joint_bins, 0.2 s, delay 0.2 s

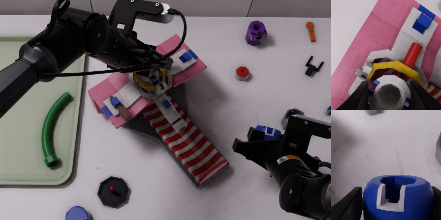R joints 35 96 -20 48 -31 -4, 292 -190 64, 70 9 -70, -12 -96 -24, 54. L joints -28 110 -85 -13 44 -2, 401 52 167, 30 -34 -89, -35 -91 23, 34. Camera -28 -8 864, 43 2 -90, 2 -100 -1

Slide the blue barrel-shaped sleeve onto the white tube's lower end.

129 131 104 39 175 195 131 128 128 128 128 128 128 60
